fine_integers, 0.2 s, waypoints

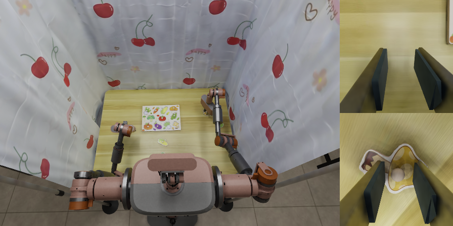R 622 -286 16, 5 -5 -100, -86 -50 -1, 27. L 448 308 90, 34 0 -94, 0 -100 0, 25. Camera -122 6 1382, 48 0 -88, -2 -100 -1
62239,-28578,1639,27021,-15510,1049,2673,44812,30819,9047,-30892,-28,-5455,2524

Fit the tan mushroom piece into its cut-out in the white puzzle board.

62152,-28662,1484,26990,-15511,1056,2678,44818,30817,9048,-30888,-7,-5458,2596
